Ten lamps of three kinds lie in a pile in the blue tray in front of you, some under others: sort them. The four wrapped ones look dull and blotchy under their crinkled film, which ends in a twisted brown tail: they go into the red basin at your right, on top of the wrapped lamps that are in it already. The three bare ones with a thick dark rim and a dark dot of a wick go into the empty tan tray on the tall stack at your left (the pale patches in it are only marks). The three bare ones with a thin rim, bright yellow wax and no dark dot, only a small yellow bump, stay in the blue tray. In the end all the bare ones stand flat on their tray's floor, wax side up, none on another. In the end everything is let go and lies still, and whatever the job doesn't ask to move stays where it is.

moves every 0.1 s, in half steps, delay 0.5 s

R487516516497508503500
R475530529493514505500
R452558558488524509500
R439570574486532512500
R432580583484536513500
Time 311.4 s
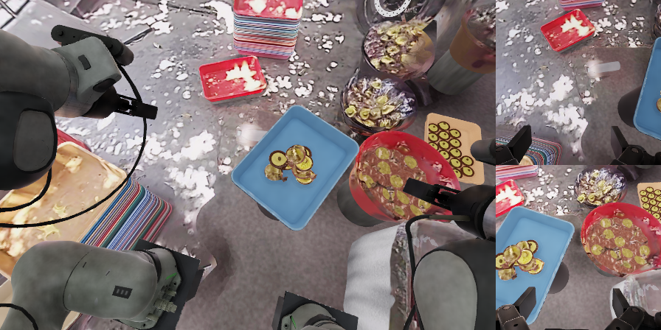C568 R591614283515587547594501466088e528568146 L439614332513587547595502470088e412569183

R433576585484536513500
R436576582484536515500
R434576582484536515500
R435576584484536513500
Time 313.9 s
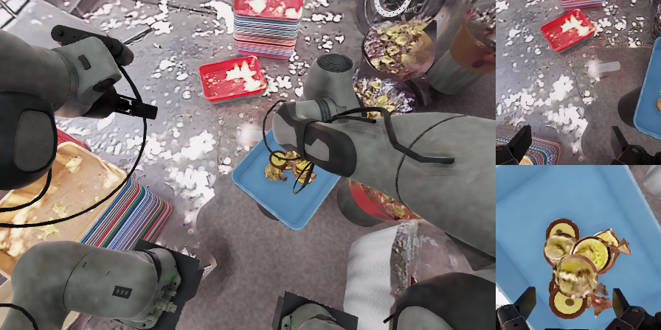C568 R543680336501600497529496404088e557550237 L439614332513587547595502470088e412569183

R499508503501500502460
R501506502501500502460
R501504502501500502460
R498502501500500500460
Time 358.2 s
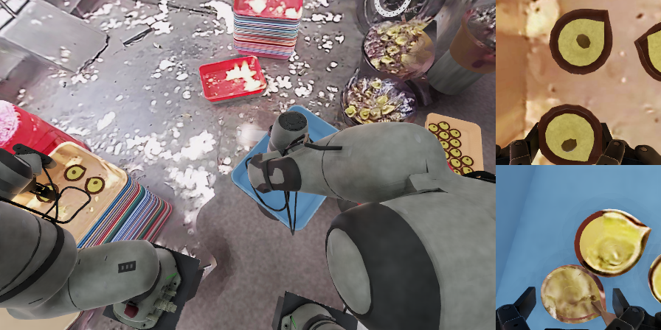C568 R526710328499600500595501469088e547558252 L329701304491600499592508461066e406549271

R501474502500500500460 L498502501500500500522
R501446504500500500460 L500502500500502500515
R524400501498500501460 L503472501500502500506
R544380497 L504442500
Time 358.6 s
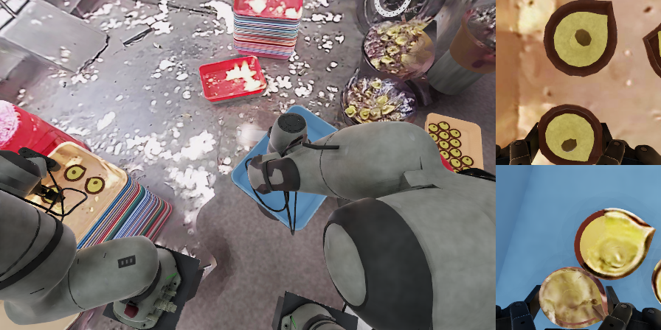C568 R526711328499600500595501469073e547558252 L329704304491600500592508461066e404552274

R552398496 L511394500499500492500
R537430496 L513368495499500486500
R511476496 L505380491499500486500
R504494499 L501410493497500488500
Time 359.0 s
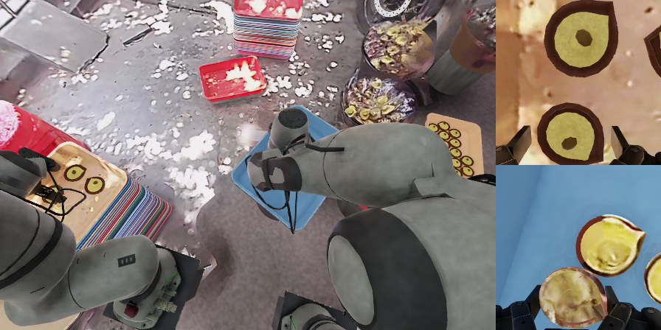C568 R527701329499600501595501469073e548555246 L329703304491600500591509460088e405550270

L504468499496500495500
L501492504
L502504499
L499502498
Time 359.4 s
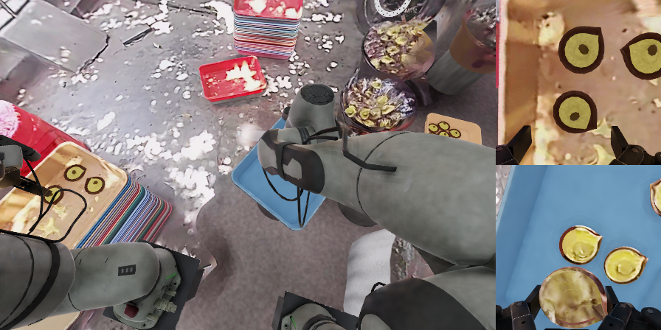C568 R536685329499600500595501469073e549548235 L330679304498600502592503460088e409544253

L499500498
hold
hold
hold
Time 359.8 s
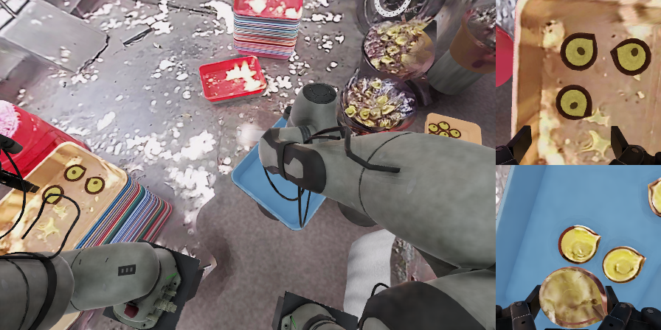C568 R535685329499600500595501469073e549548235 L331675305500600500592500460088e410543244

hold
R529500502
R558498500500498500490
R604498502500494500490
R623496501500492500490
R632496501501492502490
R631496504501492502490
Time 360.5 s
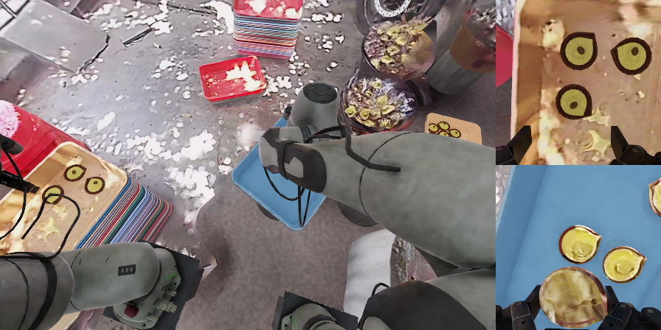C568 R536685329499600500595501470073e550548235 L330675304500600500592500460088e410543244

R627498505498492501490
R629498505498490501490
R630496506498490501490
R633496505500492500490
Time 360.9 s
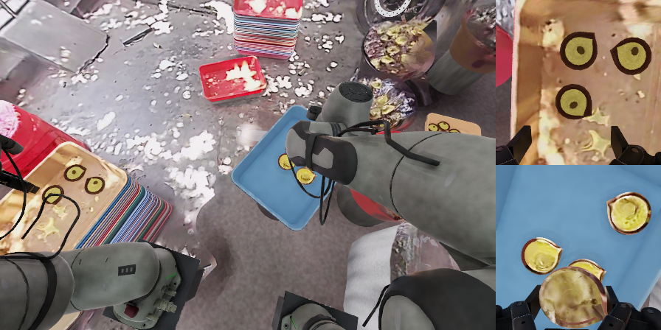C568 R561685329498600500597502474073e555549235 L330675304500600500592500460088e410543244

R629498505500492500490
R629498505501492502490
R630498506499492503490
R632496508498492501490
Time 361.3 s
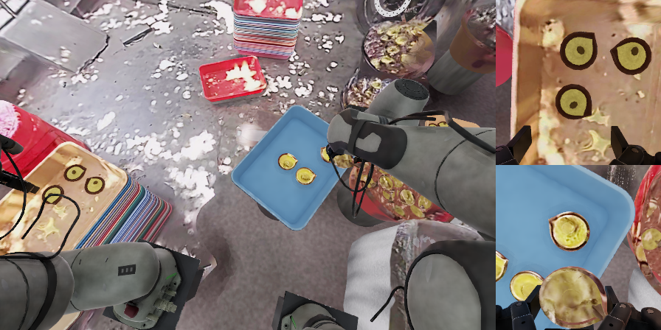C568 R588684330498600500598502481073e562551237 L330675304500600500592500460088e410543244

R630500508498492501490
R630502506498492501490
R629518505498492501490
R625532506498492501490
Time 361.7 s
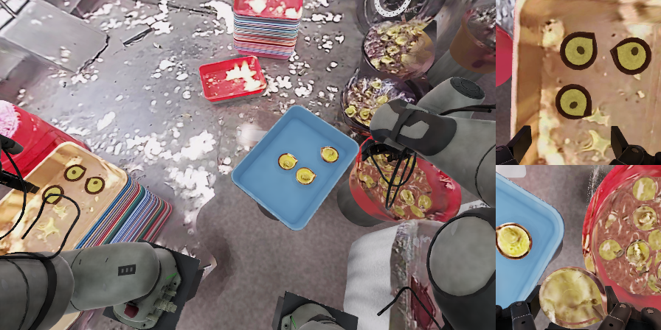C568 R616684330497600500599503486073e571555241 L330675304500600500592500460088e410543244

R606568507500490500490
R592588509501490502490
R561614506500492500490
R540622508500492500490
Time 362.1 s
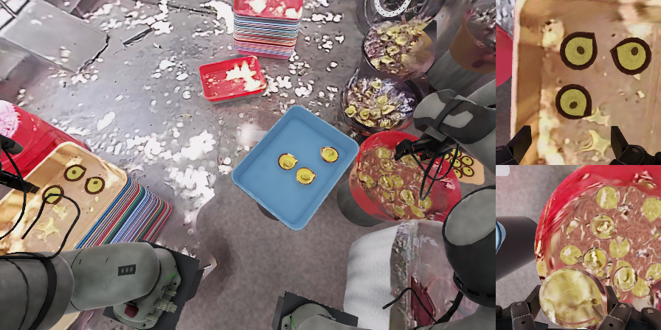C568 R643685331497600499600503492073e582564247 L330675304500600500592500460088e410543244

R522628506500492500490
R520626507500494500490
R520606503
R515586505499496498490
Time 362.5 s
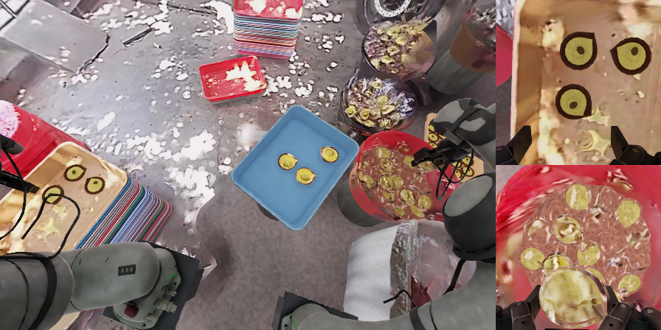C568 R662703331495600498600504498073e594580254 L330675304500600500592500460088e410543244

R509552505
R506536504
R505518502
R504512500
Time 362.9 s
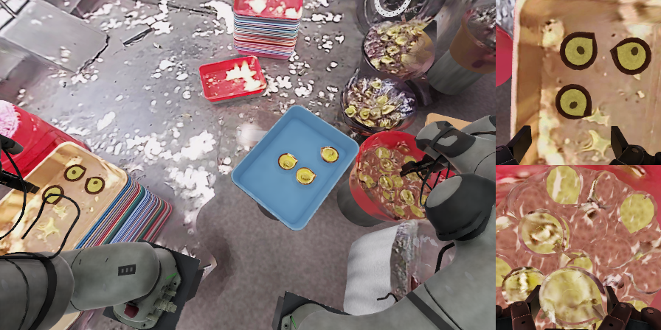C568 R666729332495600498600505502073e601596260 L330675304500600500592500460088e410543244

R503506501501500497515
R502504499499500498515
R502502499499500498515
R502500499499500498509
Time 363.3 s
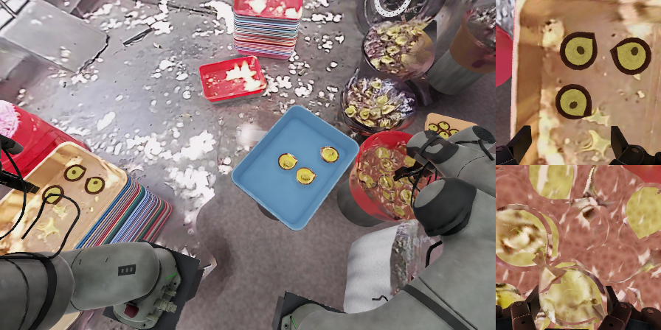C568 R666738332495600497600505504073e603605262 L330675304500600500592500460088e410543244

hold
hold
hold
hold
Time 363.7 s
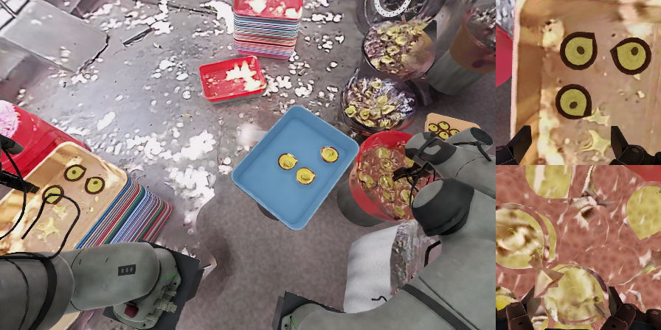C568 R666739332495600498600505504087e603606262 L330675304500600500592500460088e410543244

hold
hold
hold
R501476502
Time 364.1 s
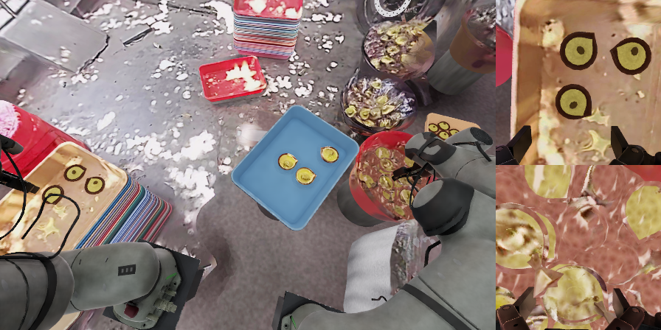C568 R667739332496600498600505504088e603606262 L330675304500600500592500460088e410543244

R501452502
R500408500
R499386498
R499374496
R497376497
R499380496
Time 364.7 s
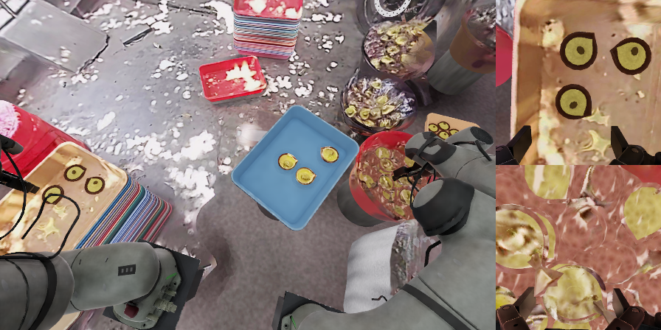C568 R667735333496600498600504504088e602602261 L330675304500600500592500460088e410543244

R499380496
R497408497
R497434497
R497476499
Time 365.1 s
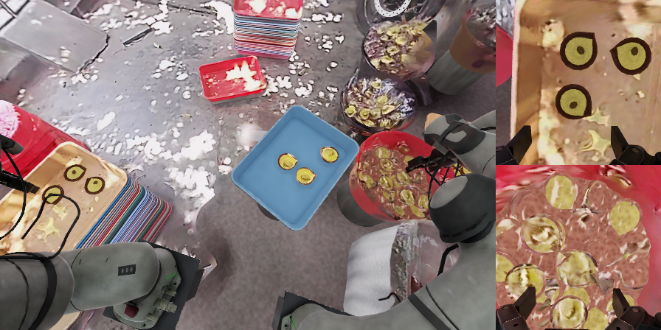C568 R667710333496600498600504504088e599588257 L330675304500600500592500460088e410543244

R500494500
hold
hold
hold
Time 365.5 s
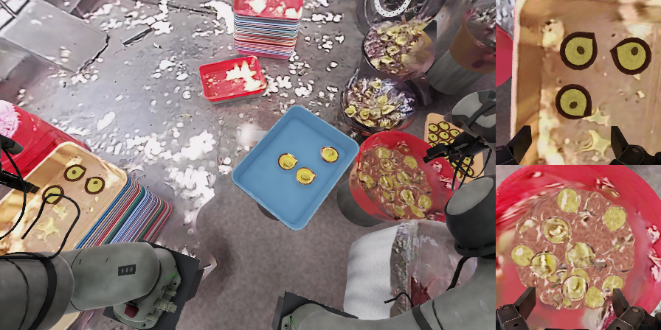C568 R667689333496600498600504504088e595578253 L330675304500600500592500460088e410543244

hold
hold
hold
hold
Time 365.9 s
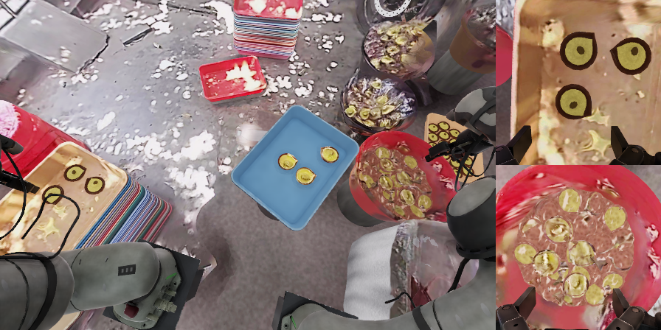C568 R667688333496600498600504504088e595577253 L330675304500600500592500460088e410543244

hold
hold
hold
hold
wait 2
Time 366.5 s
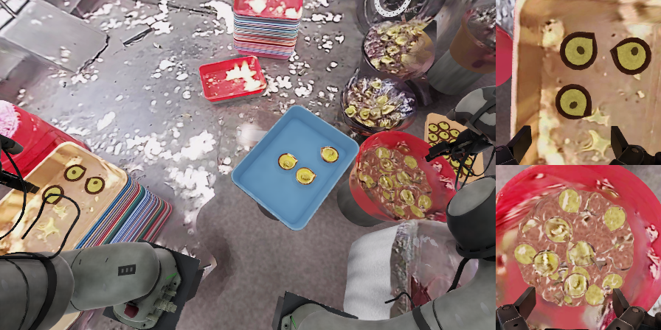C568 R667688333496600498600504504088e595577253 L330675304500600500592500460088e410543244

hold
hold
hold
hold
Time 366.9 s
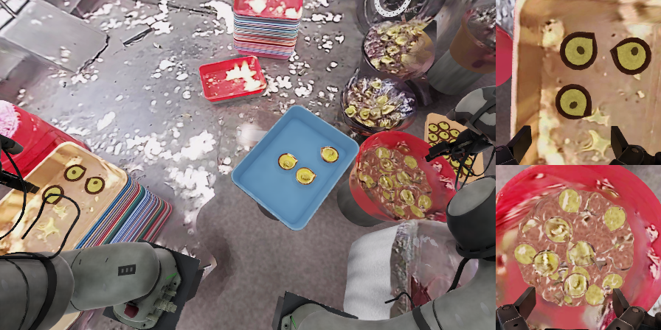C568 R667688333496600498600504504088e595577253 L330675304500600500592500460088e410543244

hold
hold
hold
hold
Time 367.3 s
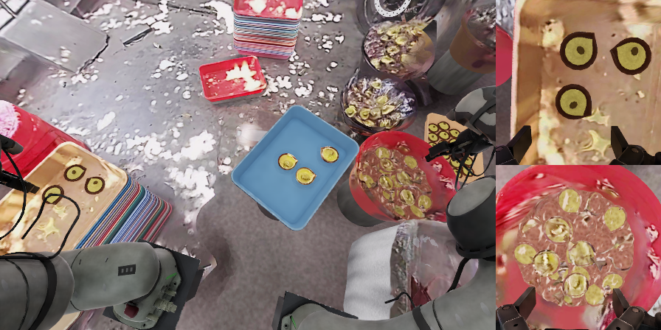C568 R667688333496600498600504504088e595577253 L330675304500600500592500460088e410543244

done
